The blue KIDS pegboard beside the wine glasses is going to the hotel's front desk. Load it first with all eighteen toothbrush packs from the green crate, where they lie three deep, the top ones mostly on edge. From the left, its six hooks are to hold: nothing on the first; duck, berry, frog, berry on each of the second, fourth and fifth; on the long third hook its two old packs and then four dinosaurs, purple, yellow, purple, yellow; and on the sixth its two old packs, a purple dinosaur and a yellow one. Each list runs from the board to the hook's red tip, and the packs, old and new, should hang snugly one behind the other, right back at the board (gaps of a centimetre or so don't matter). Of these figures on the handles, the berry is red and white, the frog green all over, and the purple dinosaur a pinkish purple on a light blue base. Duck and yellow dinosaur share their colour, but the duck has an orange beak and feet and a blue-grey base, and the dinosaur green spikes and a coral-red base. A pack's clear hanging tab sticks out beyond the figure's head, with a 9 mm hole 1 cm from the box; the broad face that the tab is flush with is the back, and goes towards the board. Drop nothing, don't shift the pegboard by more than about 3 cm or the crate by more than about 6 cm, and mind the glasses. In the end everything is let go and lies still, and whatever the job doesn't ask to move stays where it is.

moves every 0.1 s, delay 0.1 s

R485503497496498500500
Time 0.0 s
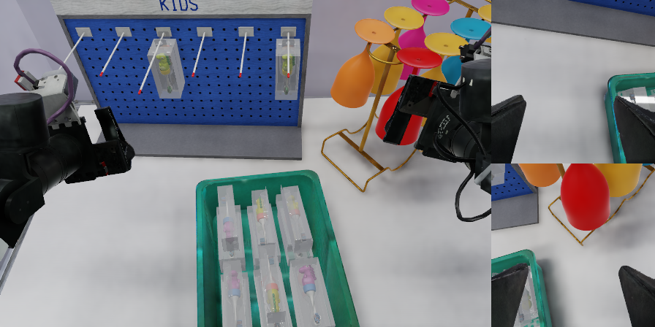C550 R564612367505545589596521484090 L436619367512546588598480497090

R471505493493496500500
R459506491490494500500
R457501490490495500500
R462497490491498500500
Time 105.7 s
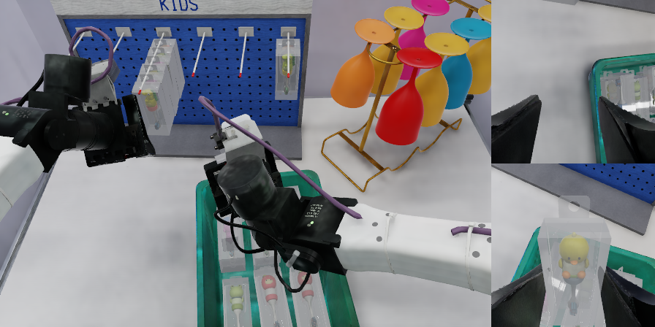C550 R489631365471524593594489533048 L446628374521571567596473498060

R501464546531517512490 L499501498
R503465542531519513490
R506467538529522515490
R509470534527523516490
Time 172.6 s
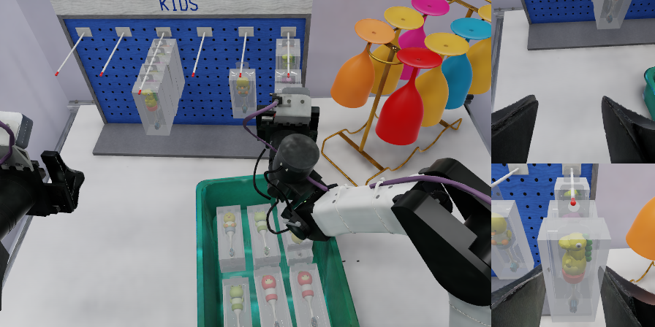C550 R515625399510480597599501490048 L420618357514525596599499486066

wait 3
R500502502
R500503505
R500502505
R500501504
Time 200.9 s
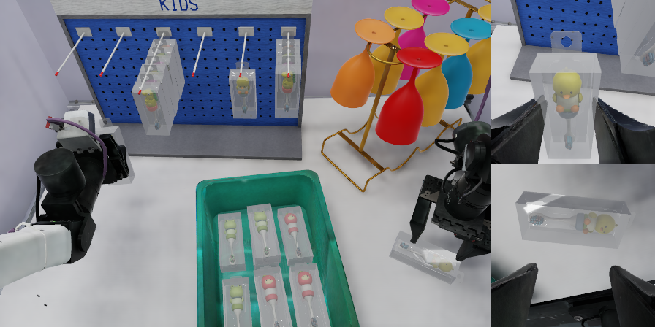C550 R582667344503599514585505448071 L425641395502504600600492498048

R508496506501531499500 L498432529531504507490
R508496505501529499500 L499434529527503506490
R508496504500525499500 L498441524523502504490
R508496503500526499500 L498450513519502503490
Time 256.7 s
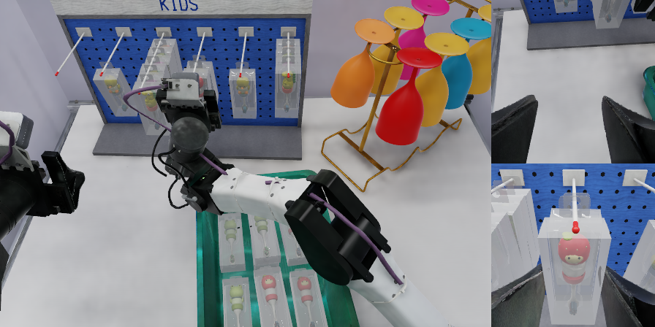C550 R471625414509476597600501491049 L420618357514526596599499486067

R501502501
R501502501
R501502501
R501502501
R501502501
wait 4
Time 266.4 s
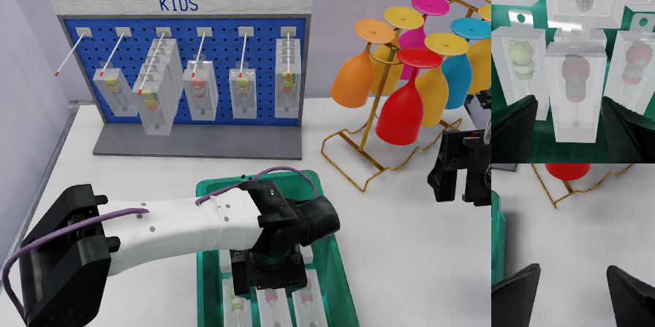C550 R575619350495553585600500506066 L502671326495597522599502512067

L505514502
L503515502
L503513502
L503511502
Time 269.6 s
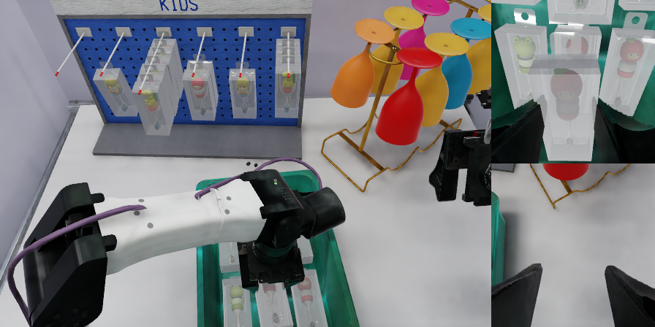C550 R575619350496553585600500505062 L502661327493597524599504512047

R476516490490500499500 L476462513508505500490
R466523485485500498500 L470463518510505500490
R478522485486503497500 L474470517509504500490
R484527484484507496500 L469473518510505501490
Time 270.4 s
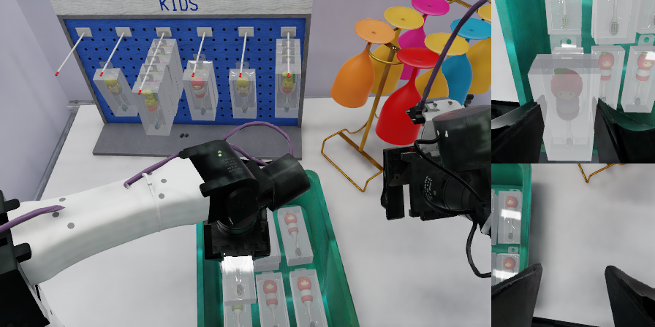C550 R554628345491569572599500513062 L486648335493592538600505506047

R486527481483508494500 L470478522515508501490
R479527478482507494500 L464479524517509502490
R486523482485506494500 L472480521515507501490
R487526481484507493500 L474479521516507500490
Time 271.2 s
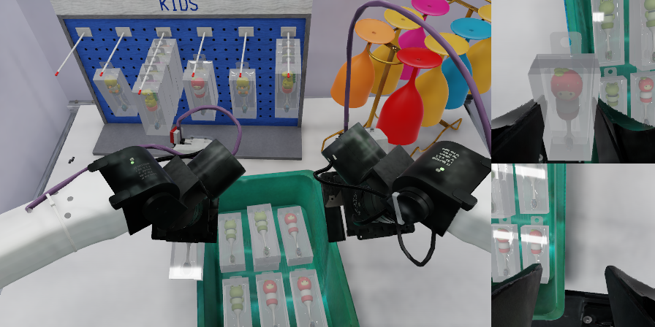C550 R534641338498587550599497510062 L467641343497580559600507495047

R487523479484505493500 L482484518519507499490
R478526477482504492500 L477488517520507500490
R485523479484503493500 L482486516517505499490
R487526478483503493500 L483484518520505498490
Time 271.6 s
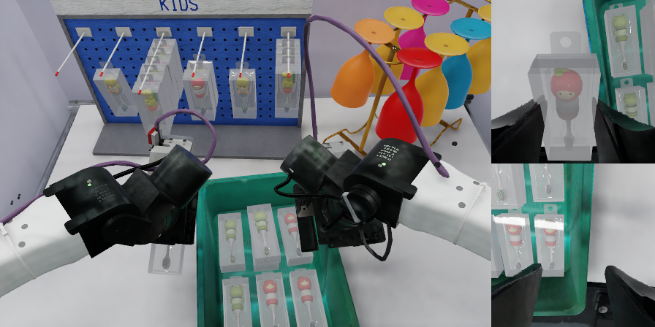C550 R526647335501591541599495509062 L460641344500573568599508491047

R488527477483503493500 L483485519522506497490
R487525478484502493500 L482490516521506498490
R492533479485501493500 L479486518525506497490
R500537482488502494500 L481482523529506495490
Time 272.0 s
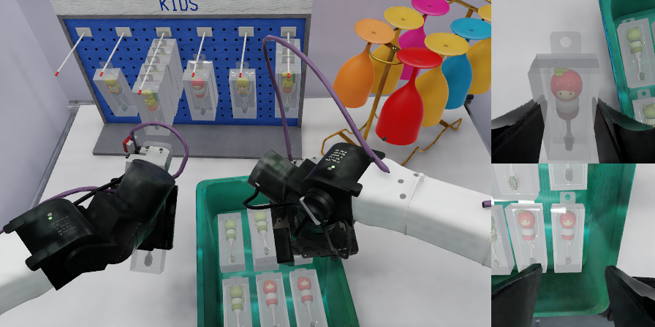C550 R519654332503595530599494509062 L453641346504563578599509488047

R506540486492502495500 L478483529532506495490
R509547488493502495500 L479480533533506494490
R511551488494501494500 L483472541534507493490
R510549491495501495500 L487467547535508493490
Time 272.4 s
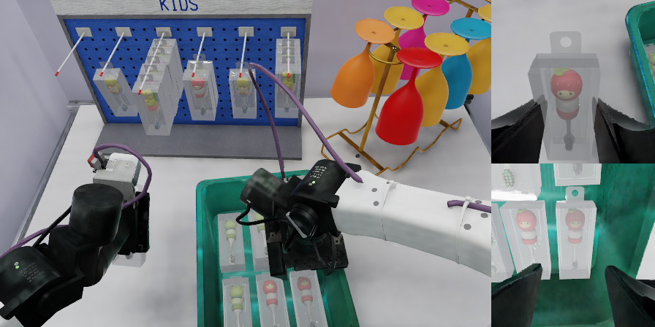C550 R518664330504596527600494507062 L441644352503544590599508492047

R509537492496500496500 L497465540530509495490
R509525492496500496500 L500461541530509495490
R509515492496500496500 L500456543530509496490
R511511491495500496500 L496457545530508495490
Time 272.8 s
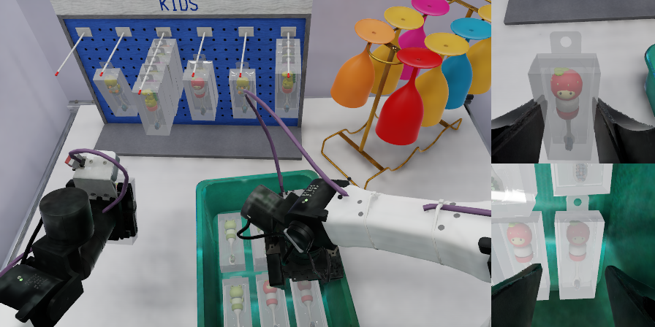C550 R517671331503596528600495507062 L436642362506527596600505493047

R514511489494500494500 L491456547530506496490
R516511488494500493500 L494454547530507497490
R517512487494500493500 L494449547531507498490
R516511488494500493500 L497447535529506498490
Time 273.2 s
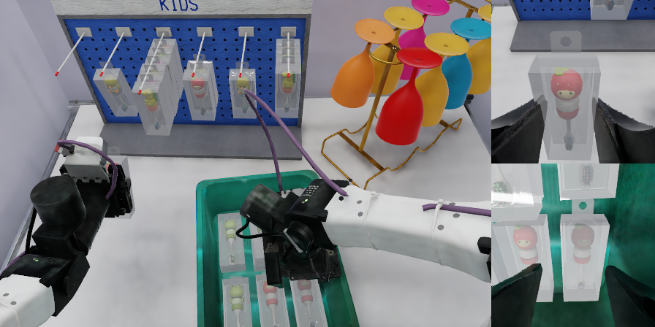C550 R517671331503596527600495507062 L430642376505516599600501495047

R513508490495500494500 L496445534529506499490
R508503494497500496500 L496440536530505499490
R505500497 L491440543531503499490
R503499498 L493443535527503500490
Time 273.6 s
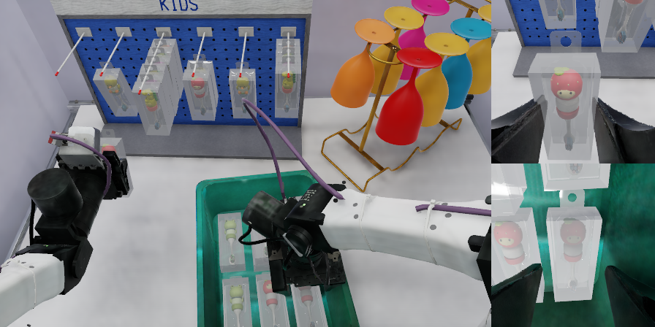C550 R520673329507597523599491507062 L426641388504504600600500496047

R502499499 L496437533528503500490
L497435529527504500490
L497440531525504500490
L497449527522503500490
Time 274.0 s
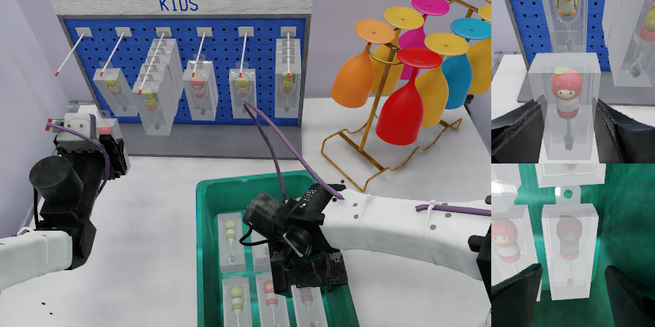C550 R520674328508597523599490507062 L424635397504492600600500496047

L499455517519503500490
L502457514517504500490
L503459513515504500490
L503460515514504501490
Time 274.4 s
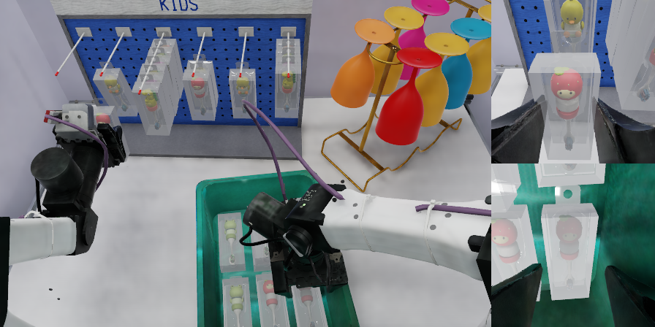C550 R520674328508597523599490507062 L424633400504488599600499496047

L503464515513503501490
L503466513513503501490
L503467513512503501490
R499499501 L503467513513503501490
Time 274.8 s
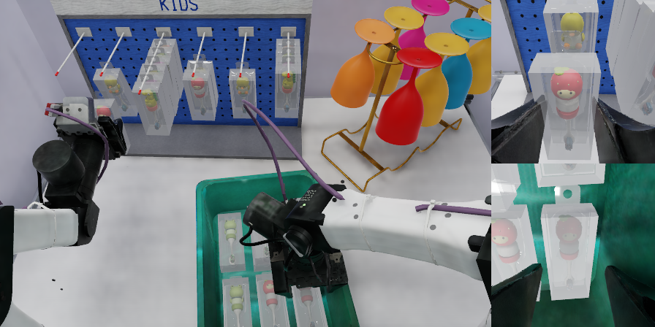C550 R520674328508597523599490507062 L424632403504487599600499496047

L503466511513503501490
L503466508512503501490
L503467504512503501490
L503466504512503501490
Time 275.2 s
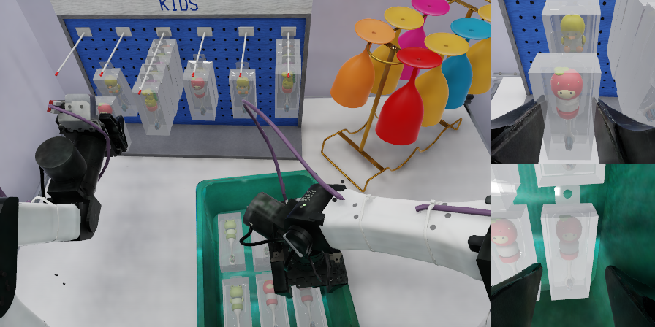C550 R520674328508597523599490507062 L424632405504487599600499496047

L503466503512503501490
L503466503512503501490
L503468503511503501490
L502477501509502501490
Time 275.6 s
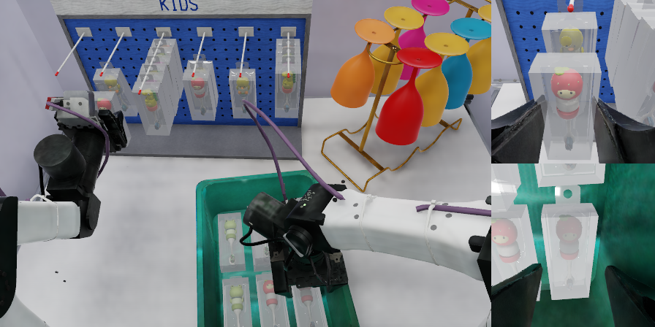C550 R520673328507597523599491507062 L425627406505481598600499495047

L501487499505501500490
L500495499
hold
L499502500
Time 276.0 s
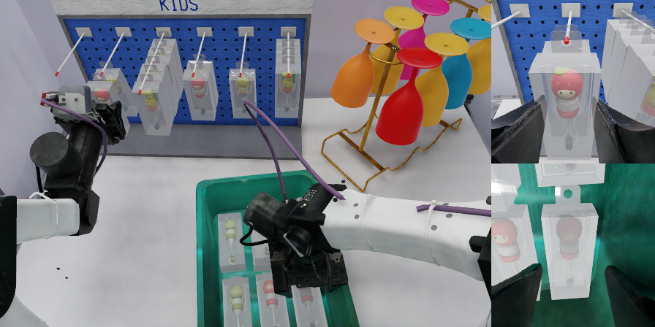C550 R520673328507597523599491507062 L425623406506476597600500493047

L499502500
L499502500
L499502500
L499502500
L499502500
L500502500
L500502500
L500502500
L500503503
R499501499 L500504506
R499503500 L500503506
R498505500 L500504506
R499510500 L500506504
R499515500500500501500 L500506503
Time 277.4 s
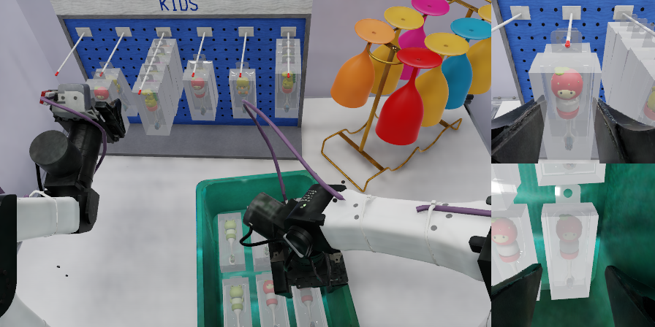C550 R521674328508597523599490508062 L425623407506475597600500493048

R499518501 L500505503
R497518501 L500505503
R495515503 L500505503
R496515502 L500503502
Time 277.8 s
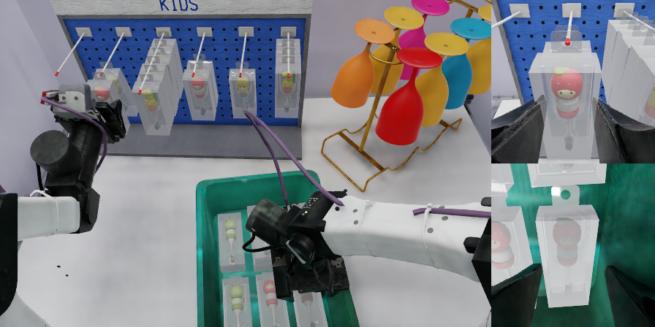C550 R521677328507597523599491508062 L425624408506476597600500493048

R497516501
R499518500
R499517500
R498513501
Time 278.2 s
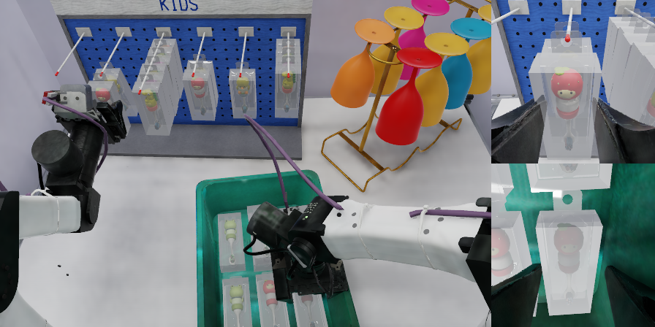C550 R521680327506597524599492508062 L425624408506477597600500493048

R497510501
R498508501
R499508500
R499508500
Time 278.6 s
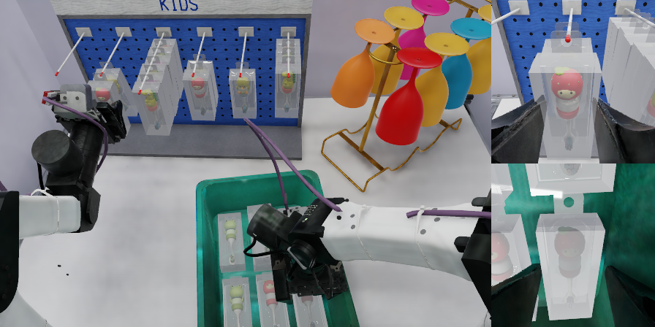C550 R521681328506597524599492508062 L425624408506477597600500494048

R500507500
R500505500
hold
hold
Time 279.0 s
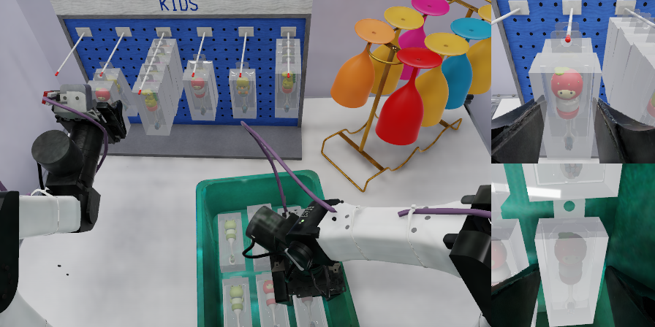C550 R521682328507597523599491508062 L425624408506477597600500494048

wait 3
L501500503
L501500506
L501500506
L500502505
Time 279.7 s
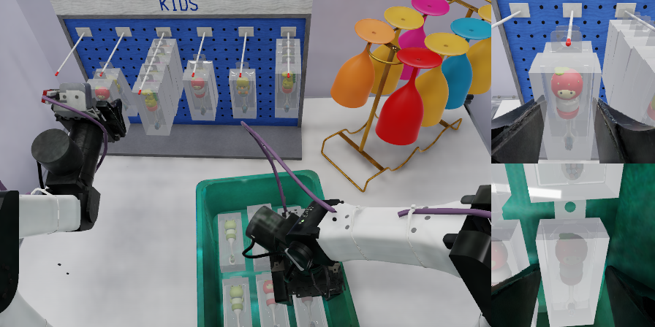C550 R521682328507597523599491508062 L425624409506476597600500494048

L500502503
L500502502
L500502501
L501502501
L500502501
hold
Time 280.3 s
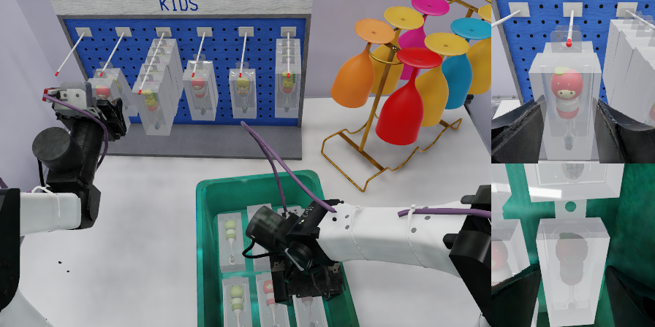C550 R521682328506597523599492508062 L425624409506477597600499494048

hold
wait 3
L501500504
L500500508
L501500513
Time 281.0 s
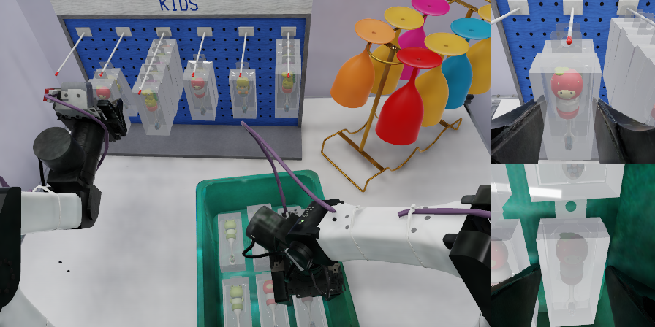C550 R521682328506597523599492508062 L425625411506477597600499494048

L501500515
L501499513
L501499511
L501499509
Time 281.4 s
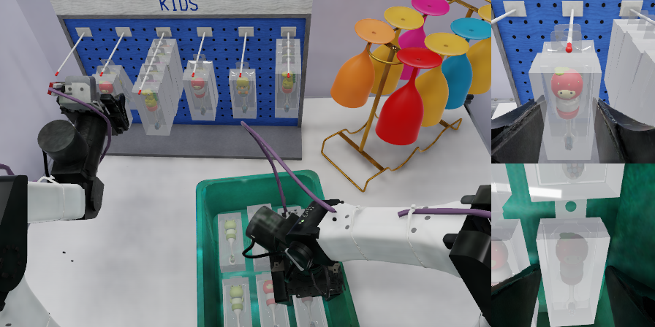C550 R521682328506597523599492508062 L425625415506477597600500493048

L501499509
L501500509
L501501509
L501502506
